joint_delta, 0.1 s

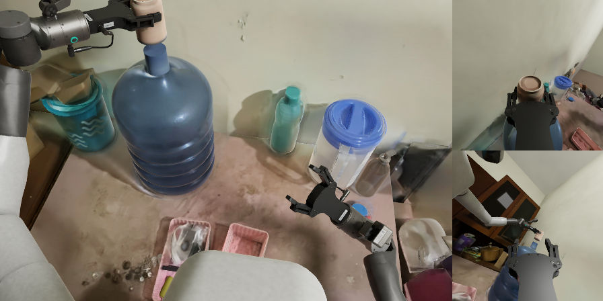R joints 15 30 -23 -87 58 -53 66, 374 -95 365, 3 73 68, 72 -48 49, 72. L joints -82 52 38 -66 -55 44 -46, 630 278 561, 73 -66 -17, -67 -74 -1, 63. Camera -17 7 988, 58 9 -81, 16 -99 1

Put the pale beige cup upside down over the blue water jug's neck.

R500500500500500500500501 L546516490474484478515489
